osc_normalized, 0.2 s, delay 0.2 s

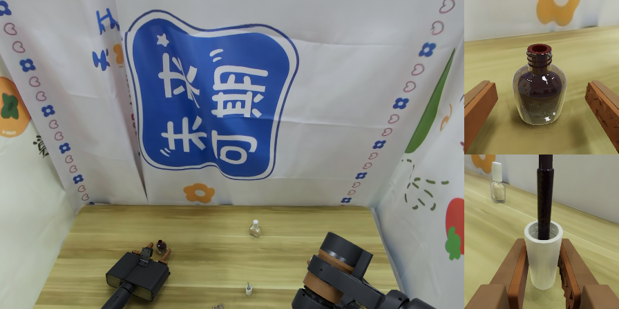R 467 -224 49, 89 41 -19, 44 -88 19, 16. L 526 228 30, 90 -34 -27, -35 -94 0, 53. Camera 12 -12 887, 74 2 -68, 0 -100 -2

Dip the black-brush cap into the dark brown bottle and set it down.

[0.021, 0.069, 0.086, -0.257, -0.284, 0.161, 1.00, 0.023, -0.009, -0.008, 0.000, 0.000, 0.000, 0.75]
